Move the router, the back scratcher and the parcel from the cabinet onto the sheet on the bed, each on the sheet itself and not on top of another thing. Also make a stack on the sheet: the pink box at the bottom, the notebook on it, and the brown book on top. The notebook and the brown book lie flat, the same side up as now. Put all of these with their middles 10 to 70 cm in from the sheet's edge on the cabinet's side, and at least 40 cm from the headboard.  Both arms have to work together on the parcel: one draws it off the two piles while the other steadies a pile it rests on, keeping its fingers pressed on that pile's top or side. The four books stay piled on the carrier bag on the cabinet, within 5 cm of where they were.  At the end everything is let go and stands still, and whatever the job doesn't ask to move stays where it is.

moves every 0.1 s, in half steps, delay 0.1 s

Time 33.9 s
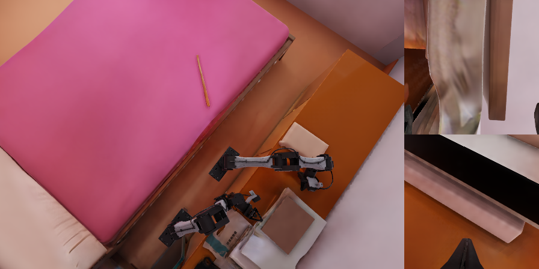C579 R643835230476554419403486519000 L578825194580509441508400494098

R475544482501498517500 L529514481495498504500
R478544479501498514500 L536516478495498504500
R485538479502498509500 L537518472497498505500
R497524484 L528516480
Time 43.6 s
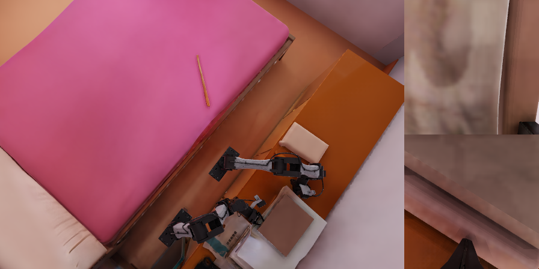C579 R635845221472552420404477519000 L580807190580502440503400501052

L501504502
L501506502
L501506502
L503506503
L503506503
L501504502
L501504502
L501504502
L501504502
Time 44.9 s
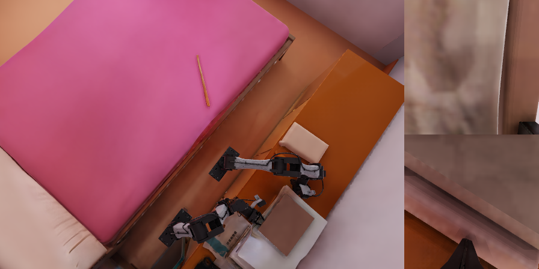C579 R635845221472552420404477519000 L581807190580502441503400502052

hold
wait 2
R501496504 L498482501
R502492509 L495468504
R506482516 L488440505
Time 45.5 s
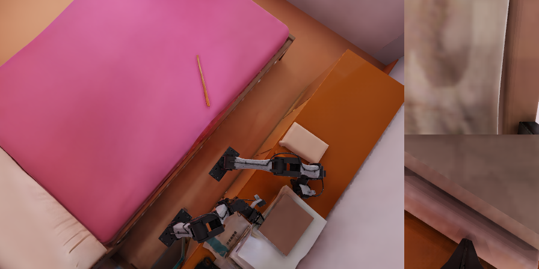C579 R635844221472552420405477519000 L581808190580502441504400502052

R506476523 L482412507500498497490
R506476529 L478396508
R505464537 L463370505502496490490
R505448540 L449364501502494490490
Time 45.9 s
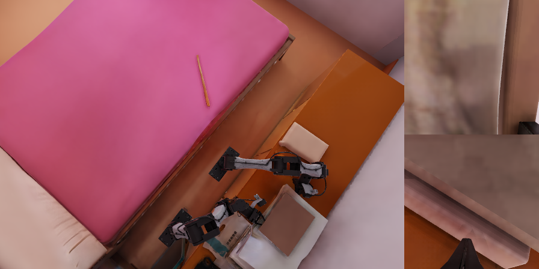C579 R637839223472552419404478518000 L579797192581501442503400502052

R505450537507498499500 L438378494499494496490
R501462536513498500500 L436398491496494498490
R498474533518500500500 L441424491493494504490
R507480533527498496500 L441442491491492508490
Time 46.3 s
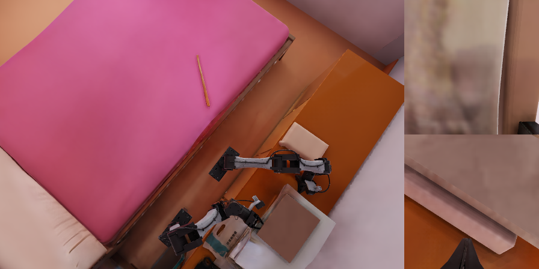C579 R639835227473553420404476517000 L571776191583495444494400500052

R521484537534496490500 L440448490489492509490
R526492541537496488500 L438450491489490509490
R536496543540494485500 L436446491491488505490
R540500545541492484500 L431444489493488504490
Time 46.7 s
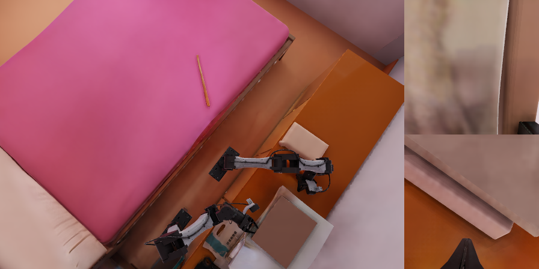C579 R640835230473563427404474513000 L563768189583495445495400502052

R540502545541490484500 L434448489494486502490
R543500545541488484500 L431454489491486502490
R548496546542488481500 L430464488490484503490
R553490545540488480500 L433472491488484505490
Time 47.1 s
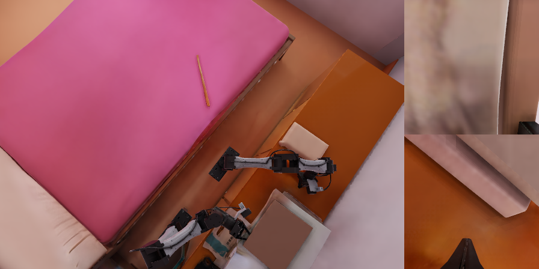C579 R643839235476575438404473505000 L552757185584491447491400502052

R557490547541484477500 L433480488487482506490
R559494547542482476500 L433484491487482506490
R557494544539484478500 L441494494487482506490
R566490549541480474500 L456502500486482509490
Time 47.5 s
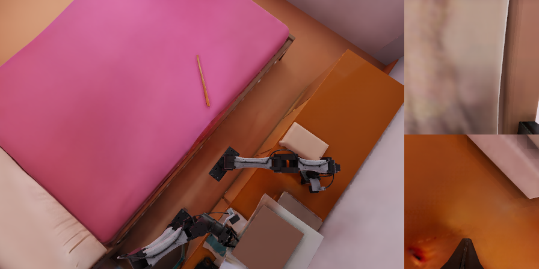C579 R648841240483585451403477494000 L539750180585487449487401503052

R577486556543476470500 L470510504486482509490
R584492561547470469500 L489522515485484513490
R588488562547468466500 L503528523485484513490
R593484563546466465500 L516528529486484514490
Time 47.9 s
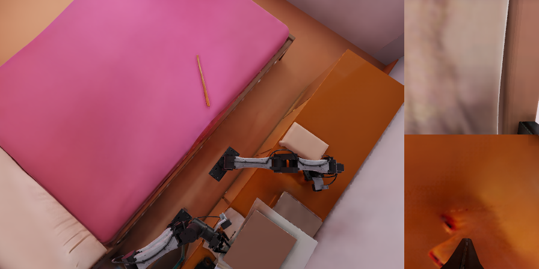C579 R656842247494594467403487480000 L531747177585485450485401503052

R593488563545464463500 L516526529487484513490
R594488560542462463500 L516522526488484510490
R592492559542460463500 L514518527491484508490
R592490559538460461500 L512516524492486506490
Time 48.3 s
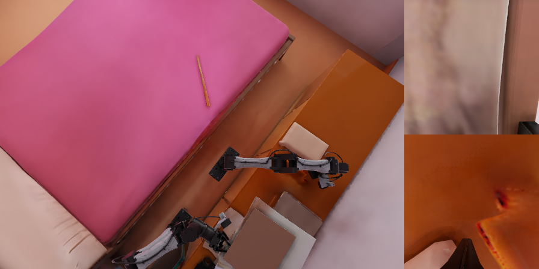C579 R666840255510598486407504463000 L532748177586487451488401505052

R592492559538458461500 L510510518495488504490
R588494560535458461500 L506504511498492501490
R590492558534456459500
R583486553531458459500 L498494494
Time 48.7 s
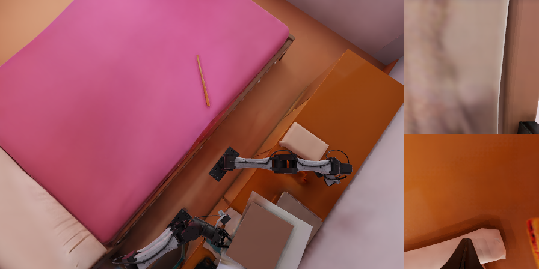C579 R676839264525597506418525448000 L534751181591489459492401509052

R579480549528460459500 L494492489505506496490
R567480541524466462500 L494492489505506496490
R561478536520470465500 L494492489505506496490
R555480532517474468500 L494492489505506496490
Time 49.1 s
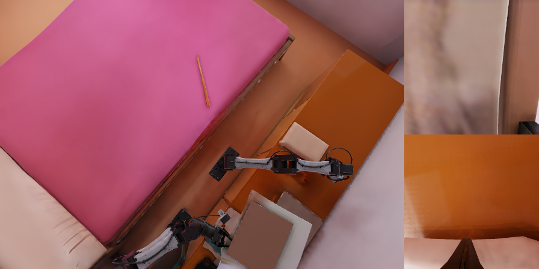C579 R683838269534592520430539440000 L534751181591489459492401509052

R551480528516478469500 L495492491505504496490
R549482525516480472500 L495492494503504495490
R545484523514480473500 L497492497503502495490
R540488517512484477500 L497492500
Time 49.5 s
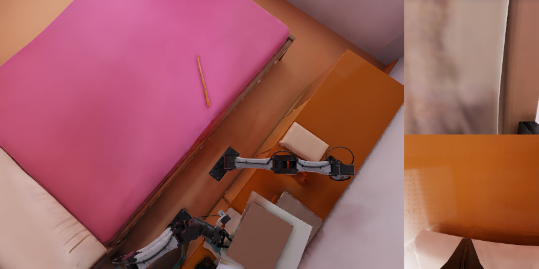C579 R686837271539588526438546437000 L534751181590489458492401509052

R537486516511486478500 L499492498
R540482517511486475500 L500492500
R537482516509486477500 L500494500
R534484513509488480500 L498494501
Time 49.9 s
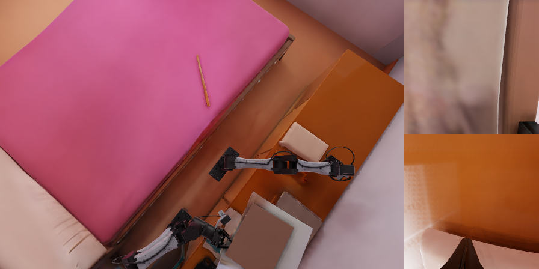C579 R688836273541586530443550435000 L534751180589489457492401508052

R529488510509492482500 L498494501
R528488508507494484500 L498494501
R525490508509494485500 L500494500
R522492508507494486500 L500494500
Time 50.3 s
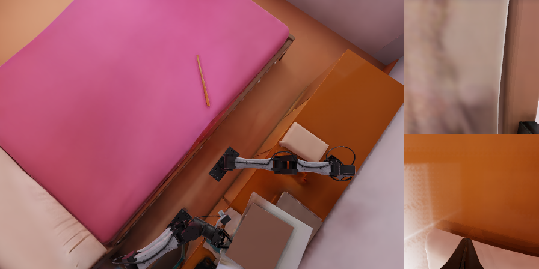C579 R689835273543585532446552434000 L534751180589489457492401508052

R521494506505496488500 L498494501
R515498503504496492500 L500494503
R508502504 L498492501
R504504502 L499490498
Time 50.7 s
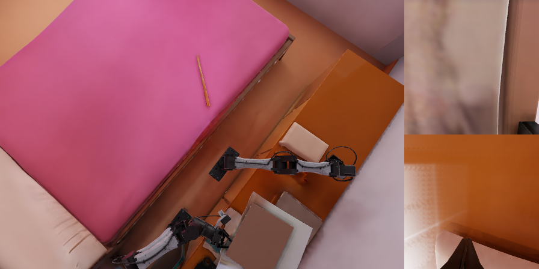C579 R691835274546582535450556435000 L534751180589489457492401509052

L500490500
R503492500 L498490501
R502490499 L498490501
R502492499 L498490501
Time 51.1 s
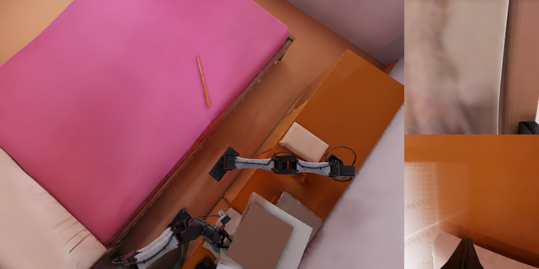C579 R691836274546582536450557435000 L534751180589489457492401509052

R502492499 L499490498
R502492499 L499490498
R499496498 L499490498
R494504499 L498492501
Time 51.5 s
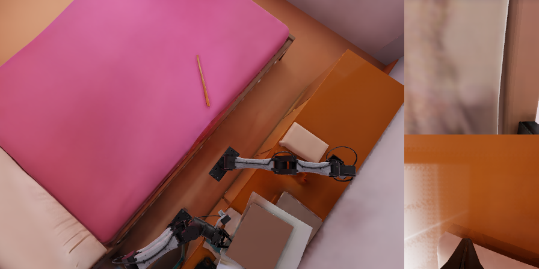C579 R692834274547581536451557435000 L534751180590489457492401509052

R494506499 L497490500
R494506499 L499492498
R494506499 L498492501503498495490
R494506499 L500494516505494496490
R497506500 L502496537505486496490
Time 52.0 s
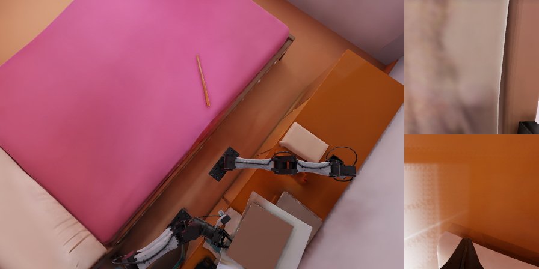C579 R692834274547581536451557435000 L534751181590489458492401509052

R497504500 L504500564505478496490
L503504588506470498490
L498510608504466499490
L490514620506462501490
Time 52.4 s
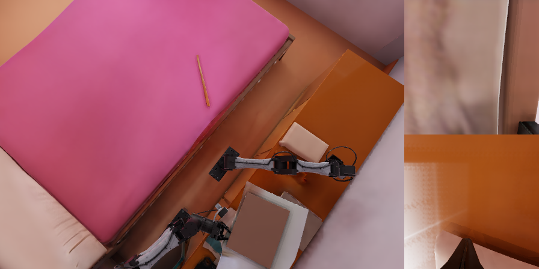C579 R692835274546581536450557435000 L534752192595489471491401508052

L478516630507458499490
L463518637507456499490
L446522643508454501490
L431524643510452502490
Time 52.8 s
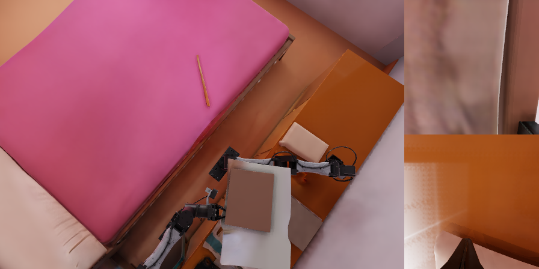C579 R692835274546581535450557435000 L530755216600491499491401507052

L414526638510450502490
L397528629511450504490
L384528617509452505490
L373528604509454505490
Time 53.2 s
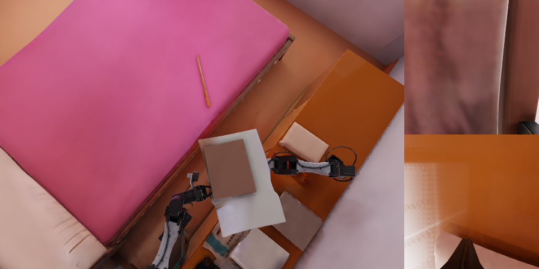C579 R692835274546582535450557435000 L514759241594492533490401505052

L368528588511456507490
L367528571509458508490
L371528554509462508490
L378526538508466509490
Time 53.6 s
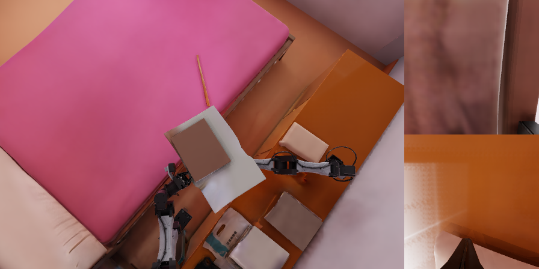C579 R692835274546582535450557435000 L489763259578493562490401502052

L388526525508472509490
L405524514505478509490
L424522505505484509490
L448518499504490507490
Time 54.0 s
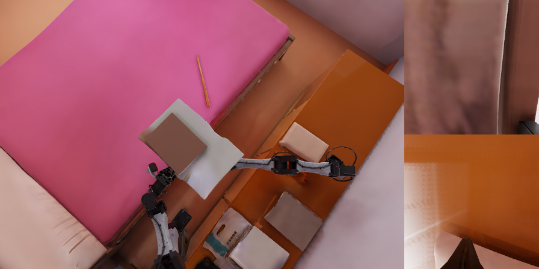C579 R692835274546582535450557435000 L468766265562494578491400499052

L474516493504498507490
L495514491504504507490
L508514491502508506490
L511514491502510506490
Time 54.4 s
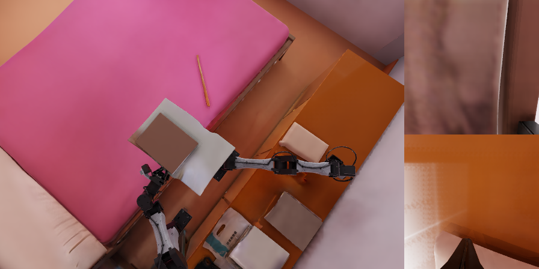C579 R692835274546582535450557435000 L462767266556494582492400497052

L509514492501510504490
L508514494501508504490
L506514495498506504490
L505514496
